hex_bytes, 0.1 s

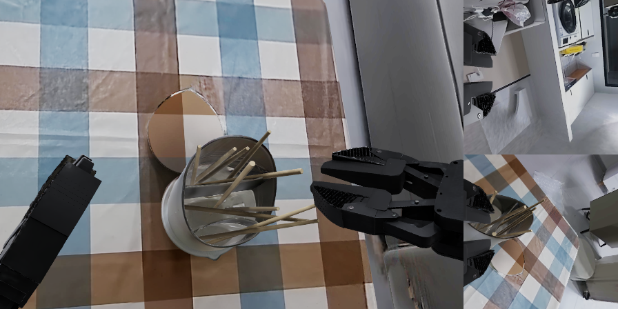R 261 490 131, -71 63 31, 58 26 77, 21. L 3 368 87, 46 -28 84, 3 -94 -33, 19. Camera 709, 29 92 28, 95 -30 0

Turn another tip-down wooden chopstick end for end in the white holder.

7F07F08097FE80481CBCE800800800800800800C54
